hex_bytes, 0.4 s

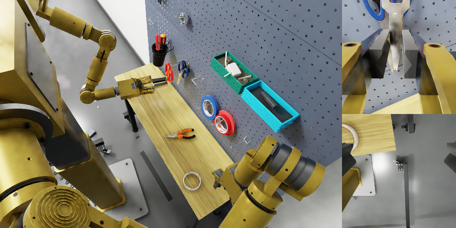R 172 747 175, 0 100 -1, 38 -1 -92, 91. L -38 793 759, 95 4 30, 27 31 -91, 14. Camera 984, 0 82 58, 100 0 0

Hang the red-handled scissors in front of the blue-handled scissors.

80080080080080080001E7B27D990B800800800FFF
